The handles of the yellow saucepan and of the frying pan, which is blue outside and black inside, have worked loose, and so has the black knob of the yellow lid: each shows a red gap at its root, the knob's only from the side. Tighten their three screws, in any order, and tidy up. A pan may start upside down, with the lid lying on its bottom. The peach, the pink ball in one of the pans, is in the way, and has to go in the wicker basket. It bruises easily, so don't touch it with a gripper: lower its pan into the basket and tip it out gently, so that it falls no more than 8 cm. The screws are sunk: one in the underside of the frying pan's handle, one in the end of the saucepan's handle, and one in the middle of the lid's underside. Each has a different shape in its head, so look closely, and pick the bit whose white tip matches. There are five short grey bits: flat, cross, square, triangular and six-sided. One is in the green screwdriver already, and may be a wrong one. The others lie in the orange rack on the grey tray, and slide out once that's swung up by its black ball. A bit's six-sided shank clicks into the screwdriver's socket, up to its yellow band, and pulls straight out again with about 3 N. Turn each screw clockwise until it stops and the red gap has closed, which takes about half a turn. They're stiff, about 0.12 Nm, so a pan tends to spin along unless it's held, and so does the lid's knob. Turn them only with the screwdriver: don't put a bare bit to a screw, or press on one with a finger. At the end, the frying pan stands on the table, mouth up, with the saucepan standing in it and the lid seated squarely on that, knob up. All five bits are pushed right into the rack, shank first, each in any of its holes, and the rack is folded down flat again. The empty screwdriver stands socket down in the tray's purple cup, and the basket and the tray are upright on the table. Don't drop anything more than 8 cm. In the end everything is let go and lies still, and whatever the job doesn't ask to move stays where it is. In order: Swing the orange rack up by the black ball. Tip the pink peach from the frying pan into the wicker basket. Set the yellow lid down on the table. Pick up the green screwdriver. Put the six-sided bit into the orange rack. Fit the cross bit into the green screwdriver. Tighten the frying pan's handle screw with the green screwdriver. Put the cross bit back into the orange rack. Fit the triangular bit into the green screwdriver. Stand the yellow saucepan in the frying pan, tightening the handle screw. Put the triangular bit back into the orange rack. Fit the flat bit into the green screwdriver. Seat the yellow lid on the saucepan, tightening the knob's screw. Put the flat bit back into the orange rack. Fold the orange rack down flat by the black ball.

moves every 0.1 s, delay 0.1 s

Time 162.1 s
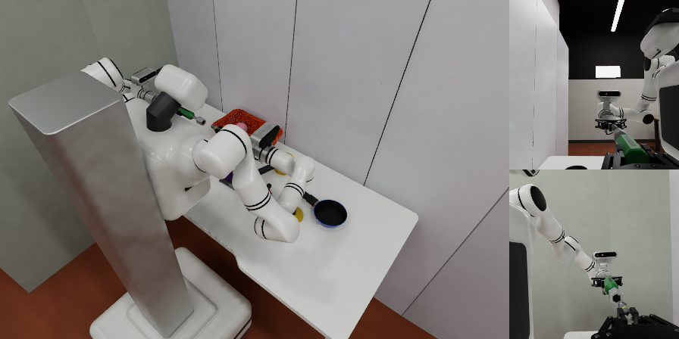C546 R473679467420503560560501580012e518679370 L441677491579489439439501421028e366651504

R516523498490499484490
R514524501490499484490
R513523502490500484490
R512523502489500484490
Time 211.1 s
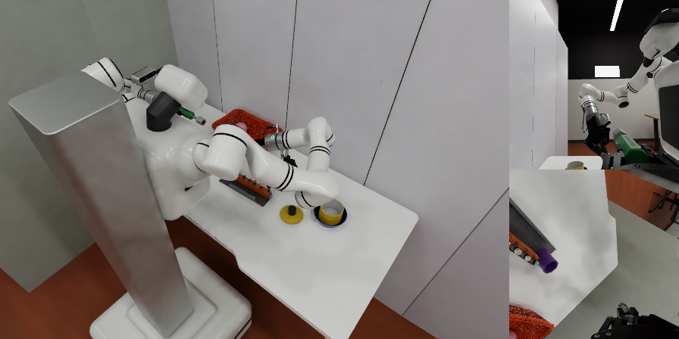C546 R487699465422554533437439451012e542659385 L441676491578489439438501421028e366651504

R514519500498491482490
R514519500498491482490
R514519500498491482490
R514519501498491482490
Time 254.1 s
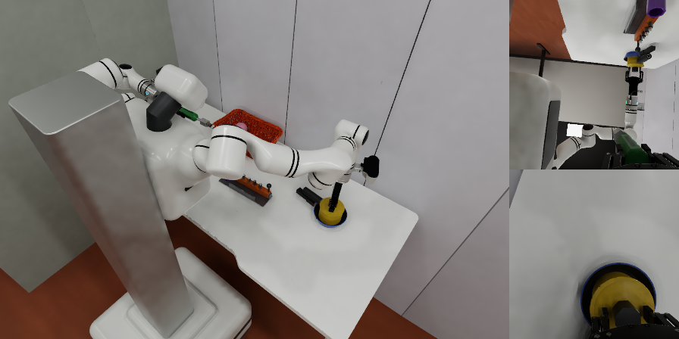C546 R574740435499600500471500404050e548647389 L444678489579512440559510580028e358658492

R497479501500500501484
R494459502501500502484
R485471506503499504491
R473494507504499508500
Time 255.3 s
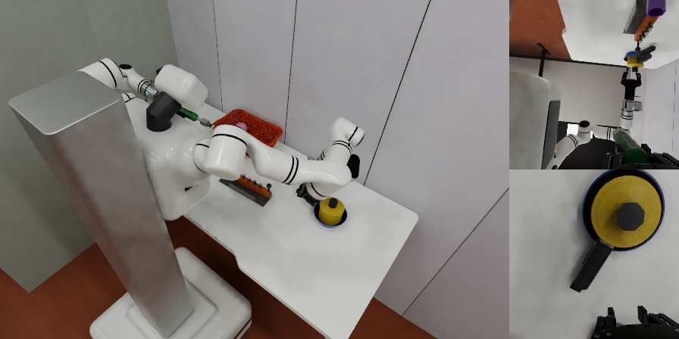C546 R542732445467593517473508404035e546653383 L444678489579512440559510580028e358658492

R464498507505500511500
R466497507505500511500
R466495507505501511500
R465493507505502511500
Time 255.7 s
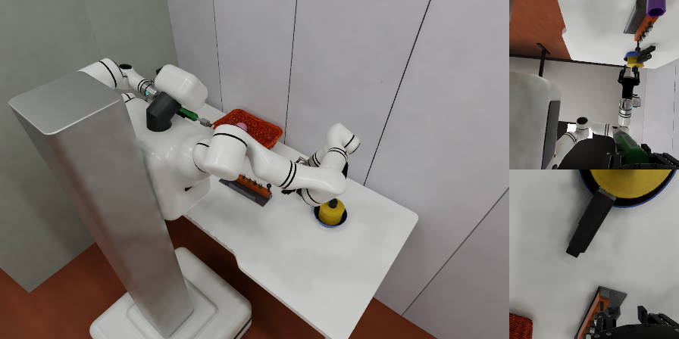C546 R527730449453585523471510405035e543657381 L444678489579512440559510580028e358658492

R466493506504502511500
R467490506504502512500
R467487507505502512500e488516496
R469488505504502511500e487516496
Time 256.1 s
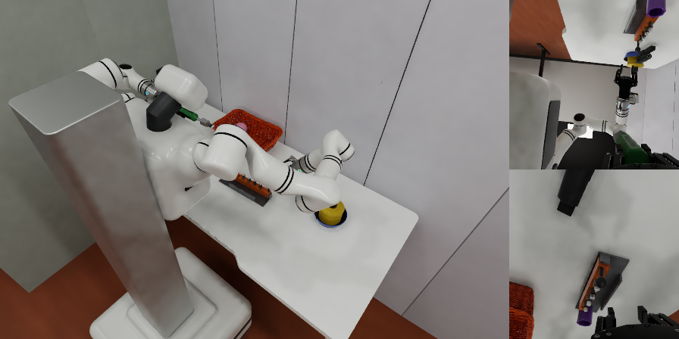C546 R514725452441575531467512406035e539662379 L444678489579512440559510580028e358658492

R464484506504502514500
R460478508505503516500
R461474509506504517500
R464473508506505517500
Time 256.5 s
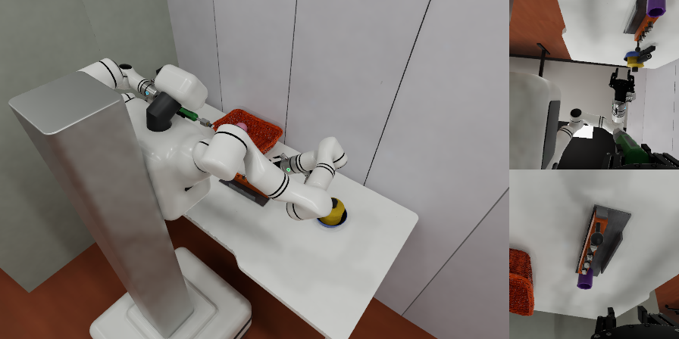C546 R498716455428558538461511409035e534668376 L444678489579512440559510580028e358658492

R468470508505505517500
R470468508504505517500
R474467509504506517500
R477466509504506517500
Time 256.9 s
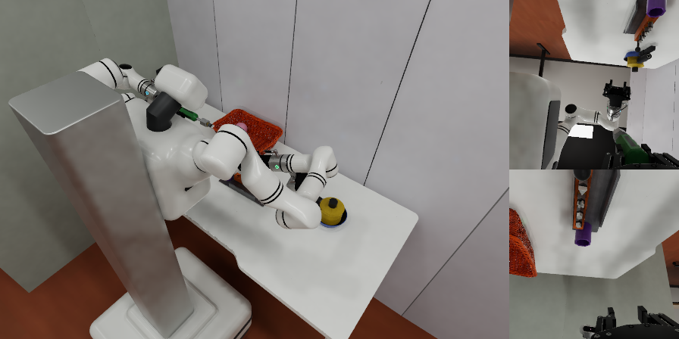C546 R486702459420537547452506413035e527674373 L444678489579512440559510580028e358658492

R481465508504506517500
R484464508503507517500
R487465508503507518500
R489464507503507517500e474513498
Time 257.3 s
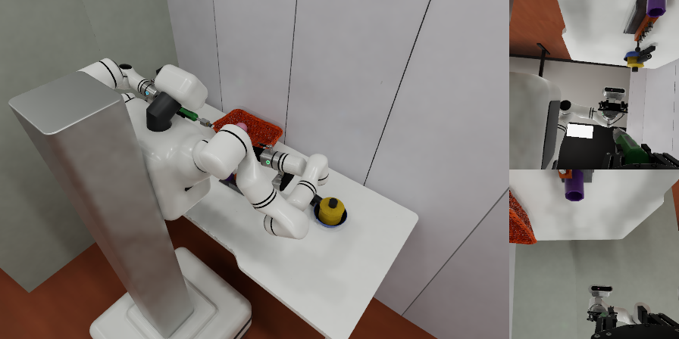C546 R479687462418514555444497417035e519679371 L444678489579512440559510580028e358658492

R484469512502506514500e473513502
R477475517502504512500
R485488512501502507500
R496497504
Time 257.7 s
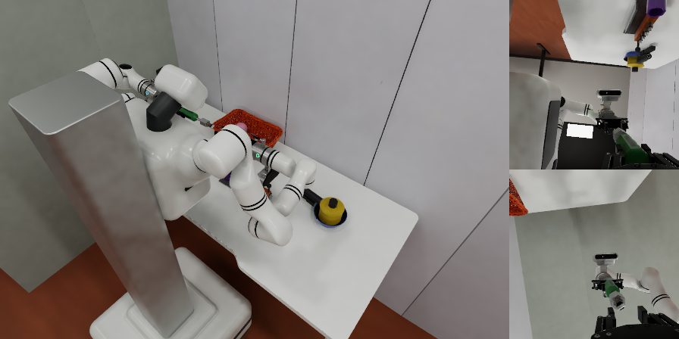C546 R472677467420499560440490420035e511683372 L444678489579512440559510580028e358658492

hold
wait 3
R490501508
R479501516
R478498515
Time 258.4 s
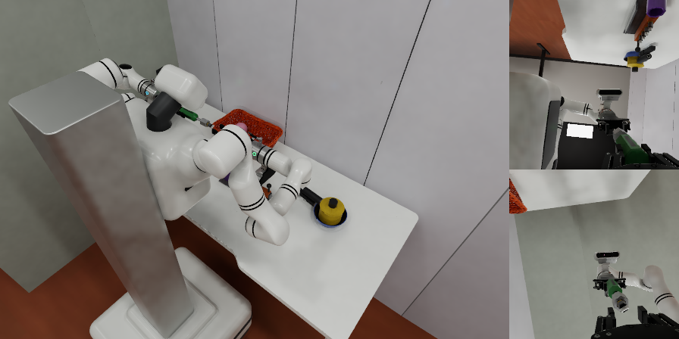C546 R468678471421499561440489421035e509684373 L444678489579512440559510580028e358658492

R483498512
R491498506500500501465e503499501
R497498502500500501465e506498498
R501500500500500499480
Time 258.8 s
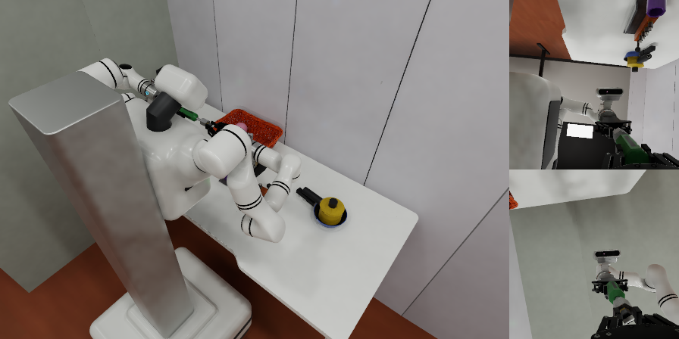C546 R464677474421498561440488421012e507685375 L444678489579512440559510580028e358658492

R500500500500500499489
R500500500500500500489
R500500500500500500489
R509501494
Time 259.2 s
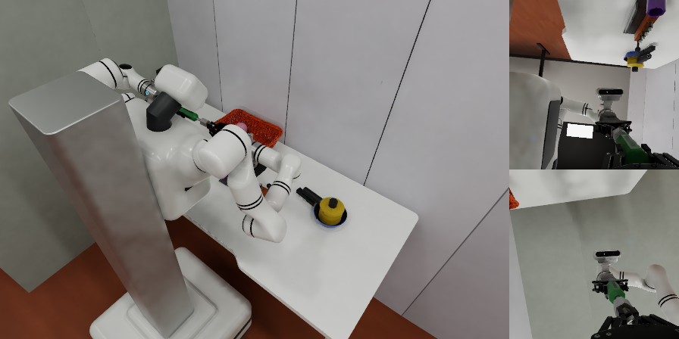C546 R464677473421498561440489421012e508684373 L444678489579512440559510580028e358658492

R517501487
R524501481
R527502479
R527502479
